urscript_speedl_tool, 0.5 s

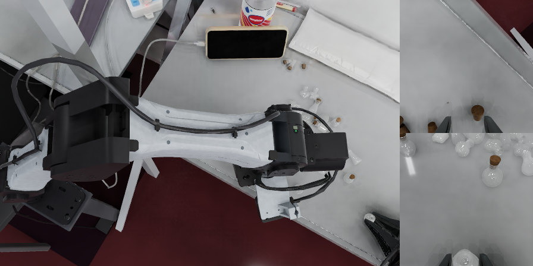R 324 778 41, -59 44 68, 76 1 65, 16. L 108 760 144, 0 100 8, -97 2 -26, 19. Camera 795, 0 96 26, 100 0 0

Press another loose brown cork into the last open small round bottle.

speedl(in_tool([0.000, 0.000, 0.000, 0.00, 0.00, 0.00]), a=5) # right
rq_move(228) # right
speedl(in_tool([0.002, -0.004, 0.007, 0.01, 0.01, 0.00]), a=5) # left
rq_move(206) # left
